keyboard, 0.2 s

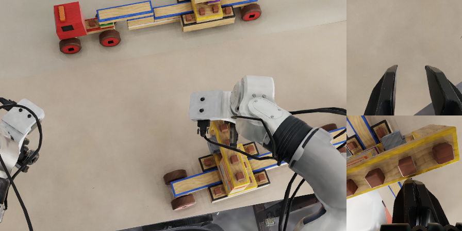R 120 759 231, 2 100 -1, 8 1 100, 0. L -285 806 190, 10 99 14, 82 0 -57, 30. Camera 929, 0 95 32, 100 0 0

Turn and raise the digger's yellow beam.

R> a16 s2 L> x1
